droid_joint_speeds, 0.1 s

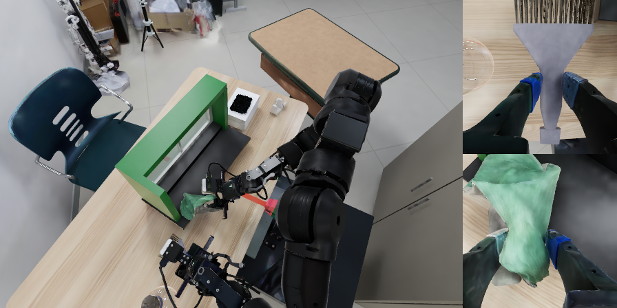R joints 11 0 -59 71 13 -26 -28, 275 100 70, 64 36 -68, 51 -86 2, 30. L joints 33 -64 0 103 -65 7 30, 226 293 120, 50 -8 -86, -6 -100 6, 20. Camera 66 328 902, 22 -45 -87, -90 -44 0

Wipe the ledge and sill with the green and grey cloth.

[0.18, -0.30, 0.15, -0.55, 0.04, -0.07, 0.31, 1.00, 0.00, 0.00, 0.00, 0.00, 0.00, 0.00, 0.00, 0.95]
